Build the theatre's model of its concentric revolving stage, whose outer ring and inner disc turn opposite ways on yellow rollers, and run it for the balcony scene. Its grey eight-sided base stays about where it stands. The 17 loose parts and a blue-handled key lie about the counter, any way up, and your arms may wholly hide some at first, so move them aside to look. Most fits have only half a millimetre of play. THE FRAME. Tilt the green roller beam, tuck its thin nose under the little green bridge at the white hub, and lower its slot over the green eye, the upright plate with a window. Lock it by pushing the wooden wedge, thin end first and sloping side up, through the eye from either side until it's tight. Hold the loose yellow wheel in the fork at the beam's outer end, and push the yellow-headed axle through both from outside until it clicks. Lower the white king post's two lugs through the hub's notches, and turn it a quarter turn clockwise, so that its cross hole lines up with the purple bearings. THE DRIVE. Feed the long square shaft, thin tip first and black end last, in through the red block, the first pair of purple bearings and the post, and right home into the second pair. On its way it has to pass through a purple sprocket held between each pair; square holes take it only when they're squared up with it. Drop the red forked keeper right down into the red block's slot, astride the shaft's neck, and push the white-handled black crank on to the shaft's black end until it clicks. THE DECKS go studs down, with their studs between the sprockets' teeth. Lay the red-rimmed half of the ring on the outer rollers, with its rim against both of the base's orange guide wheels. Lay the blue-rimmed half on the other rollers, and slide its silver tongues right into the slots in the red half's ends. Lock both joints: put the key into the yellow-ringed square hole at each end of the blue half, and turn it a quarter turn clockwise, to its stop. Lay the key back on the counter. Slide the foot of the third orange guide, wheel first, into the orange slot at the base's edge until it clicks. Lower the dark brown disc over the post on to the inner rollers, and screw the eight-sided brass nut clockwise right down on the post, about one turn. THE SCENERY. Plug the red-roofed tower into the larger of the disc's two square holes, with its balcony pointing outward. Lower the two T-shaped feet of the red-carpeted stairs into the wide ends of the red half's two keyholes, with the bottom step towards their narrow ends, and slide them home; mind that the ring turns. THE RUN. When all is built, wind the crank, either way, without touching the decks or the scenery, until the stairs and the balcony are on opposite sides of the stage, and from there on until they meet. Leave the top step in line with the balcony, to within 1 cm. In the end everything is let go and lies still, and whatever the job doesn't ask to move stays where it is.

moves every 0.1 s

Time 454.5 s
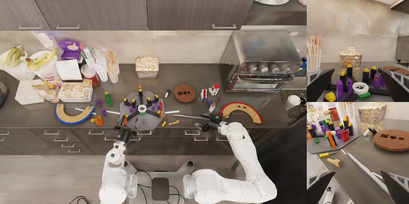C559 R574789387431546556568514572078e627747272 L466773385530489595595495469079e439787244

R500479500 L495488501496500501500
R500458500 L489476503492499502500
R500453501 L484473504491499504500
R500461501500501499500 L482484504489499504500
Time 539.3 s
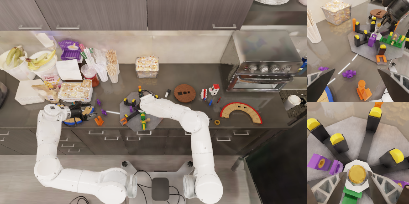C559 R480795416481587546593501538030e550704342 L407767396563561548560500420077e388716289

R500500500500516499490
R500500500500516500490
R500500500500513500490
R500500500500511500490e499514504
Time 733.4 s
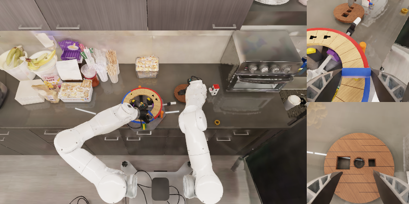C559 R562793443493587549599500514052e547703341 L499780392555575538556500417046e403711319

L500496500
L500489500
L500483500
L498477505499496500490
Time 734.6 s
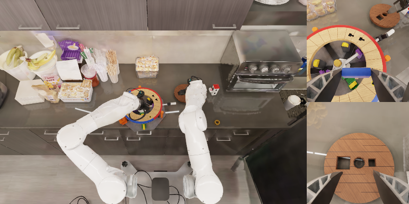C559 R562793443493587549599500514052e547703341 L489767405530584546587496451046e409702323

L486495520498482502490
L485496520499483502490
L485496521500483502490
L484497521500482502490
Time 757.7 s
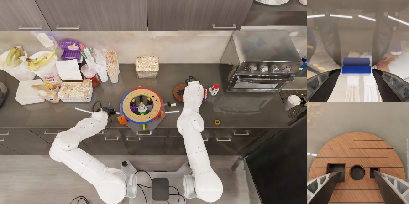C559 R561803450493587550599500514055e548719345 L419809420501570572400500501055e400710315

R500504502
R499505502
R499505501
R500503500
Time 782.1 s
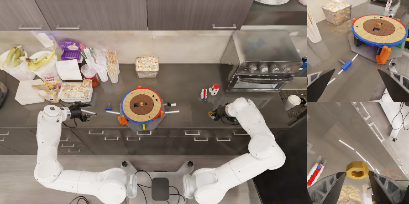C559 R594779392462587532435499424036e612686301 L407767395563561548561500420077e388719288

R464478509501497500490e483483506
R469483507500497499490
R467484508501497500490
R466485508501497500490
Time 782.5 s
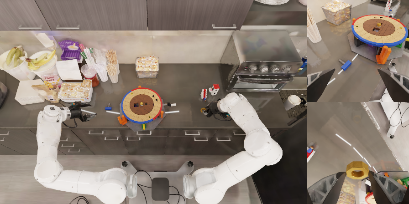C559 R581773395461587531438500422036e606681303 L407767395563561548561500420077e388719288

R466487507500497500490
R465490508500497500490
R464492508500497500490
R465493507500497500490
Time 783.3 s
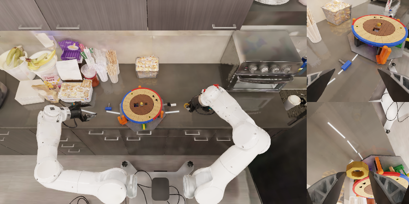C559 R553768400459587528443500418036e595677312 L407767395563561548561500420077e388719288

R463497508500497500490
R464497508500497500490e477496514
R464498508501497500490e477497514
R463499508501497500490
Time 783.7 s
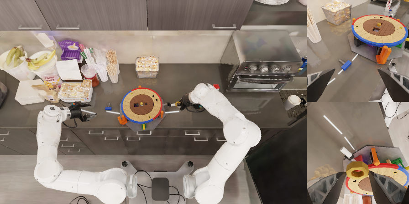C559 R539768403458587526446500416036e587676317 L407767395563561548561500420077e388719288

R463500507500497500490
R463500508500497500490
R463500508
R464501507501497500490
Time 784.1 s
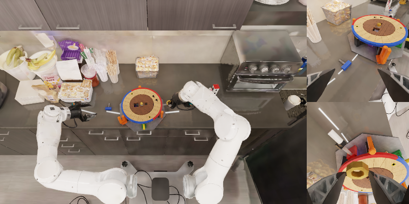C559 R525768406457587525449500414036e579678323 L407767395563561548561500420077e388719288

R463502507501496500490
R462503508500497500490
R463503507500497500490
R463504507500497501490
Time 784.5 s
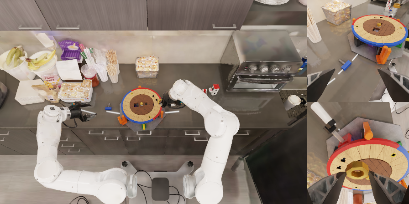C559 R511770409456587523453500412036e571681328 L407767395563561548561500420077e388719288

R463505507500497501490
R464505507500497500490
R464506506500497500490
R463508506501497501490
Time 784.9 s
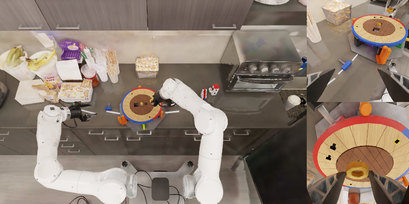C559 R497773412456587522456500410036e562686333 L407767395563561548561500420077e388719288

R466509505500497501490
R477506503
R481504503500498501490
R482504503
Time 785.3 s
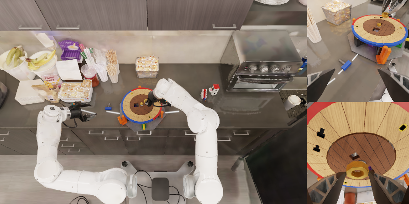C559 R489776414455587520458499409036e555690336 L407767395563561548561500420077e388719288

R482505502
R485504502500499500490
R487502502
R489502501
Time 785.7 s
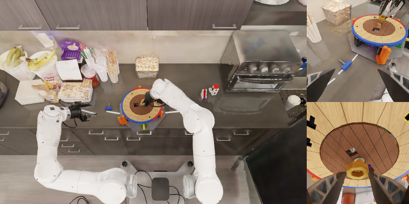C559 R484778415455587520459500409036e552693338 L407767395563561548561500420077e388719288

R490501501500499501490
R491501501
R491501501
R491501501500499501490
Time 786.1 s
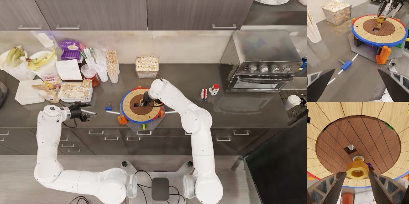C559 R482779415454587519460499408036e550695338 L407767395563561548561500420077e388719288

R493500500
R496499500e495499499
R497499500
R498498501
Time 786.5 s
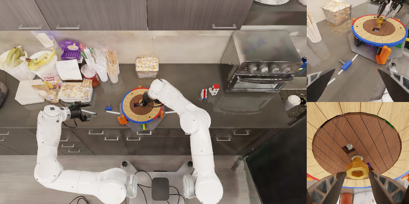C559 R481780415454587519460499408036e548696339 L407767395563561548561500420077e388719288

R498497501
R498497500
R498498500
R498499500
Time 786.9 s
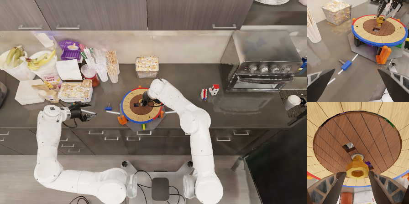C559 R480779416454587519460499408036e548696338 L407767395563561548561500420077e388719288

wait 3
R499503500
R499506500
R500507501500499500490
R500506501
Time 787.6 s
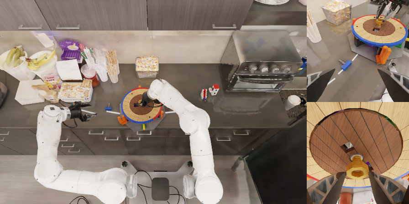C559 R480781415453586519461499408036e548697339 L407767395563561548561500420077e388719288

R501506501
R501506501
R502506501
R502506501
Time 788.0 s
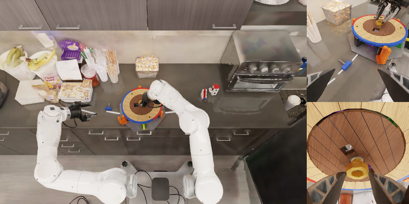C559 R479783416453586519461499408036e548698339 L407767395563561548561500420077e388719288

R502506501
R502508500
R502510500
R500500500500500500490
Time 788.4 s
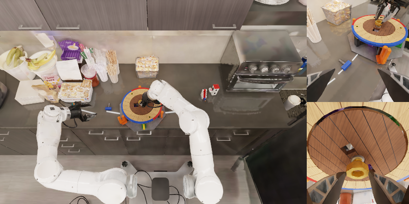C559 R479783416452586519461499408036e548698340 L407767395563561548561500420077e388719288

hold
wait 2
R503502499
R506503499500500499490
R505503499
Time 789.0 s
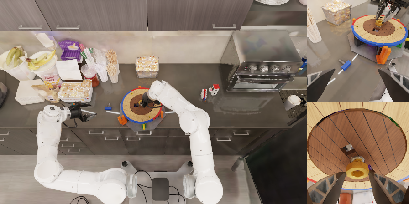C559 R480783416452586519462499408036e548698339 L407767395563561548561500420077e388719288

R503502499
R502502499
R501502499
R501502499
R500502500
R500502500
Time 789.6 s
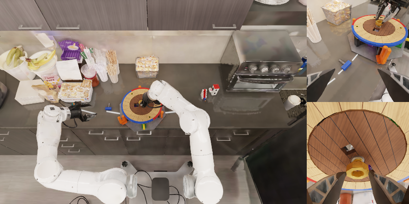C559 R480783416453586519462500408036e548698339 L407767395563561548561500420077e388719288

R500503501
R501502501
R503502501
R503503501
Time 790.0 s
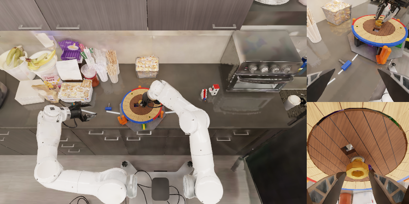C559 R479783416453586519462499408036e548698339 L407767395563561548561500420077e388719288

R504503500
R504502499
R503502499
R501502500
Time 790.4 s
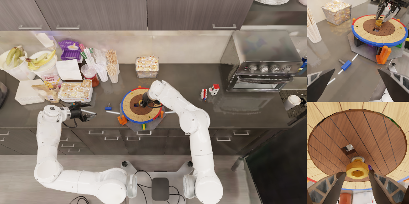C559 R480783416452586519462499408036e548698339 L407767395563561548561500420077e388719288

R501502500
R501503500
R501502500
R501502500
R502502500
R502502500
R502502499
R501502499
R501503500
R502505500
R502506499
R502507499
R500500500500500500490
hold
R500500499
hold
R503500499
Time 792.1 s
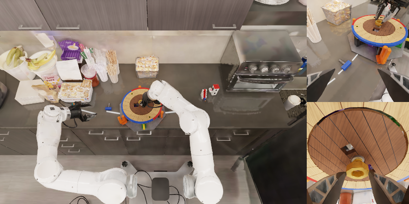C559 R479783416452586520462500408036e548698339 L407767395563561548561500420077e388719288

R505500498499500499490
R503500497
R501500498
R498498499
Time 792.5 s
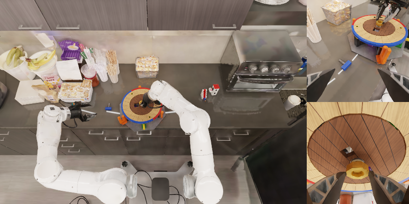C559 R480783415453586519461499408036e548698339 L407767395563561548561500420077e388719288

R497498499
R496498501
R496497502
R498497503
R500497503
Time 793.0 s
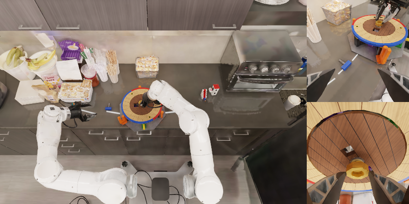C559 R480783416453586518461499408036e548698340 L407767395563561548561500420077e388719288

R502498502
R502498502
R502497500
R502497499
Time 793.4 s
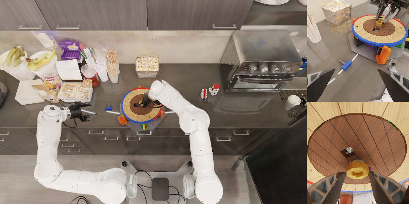C559 R480784415453586518462499408036e548698340 L407767395563561548561500420077e388719288

R500497500
R498497501
R498497501
R498497501
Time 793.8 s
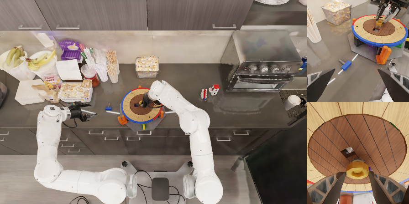C559 R480784416453587519461499408036e548698339 L407767395563561548561500420077e388719288

R498497501
R498497500
R498497500
R498497500
R499497501
R499497501
R499498501
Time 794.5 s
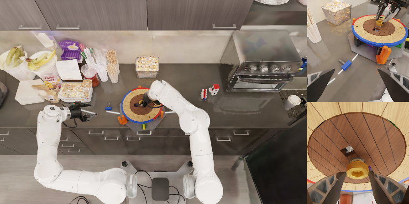C559 R480783416453586519461499408036e548698339 L407767395563561548561500420077e388719288

R499500500
R500502500
R500504500
R500506500
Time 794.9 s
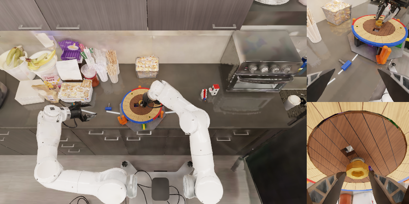C559 R480783416453586519462499408036e548698339 L407767395563561548561500420077e388719288

R501507500
R501506500
R501506499
R500500500
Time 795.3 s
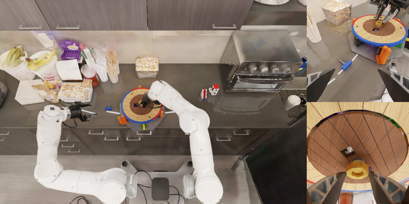C559 R480784416452586519462499408036e548698340 L407767395563561548561500420077e388719288

hold
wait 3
R501502500
R502502500
R502503500
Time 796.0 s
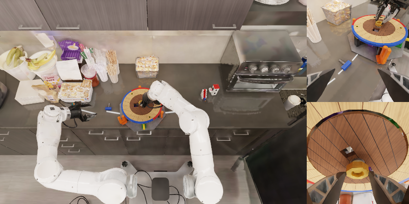C559 R479784416453586519462499408036e548698340 L407767395563561548561500420077e388719288

R502504500
R502506500
R500500500
hold
R500500499
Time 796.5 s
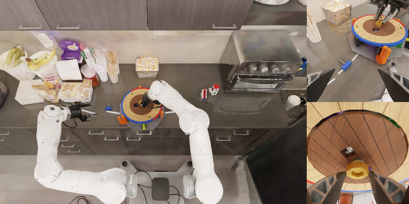C559 R479784416453586519462499408036e548698340 L407767395563561548561500420077e388719288

hold
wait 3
R501500500500508501490
R502500500500516501490
R502500499500518500490
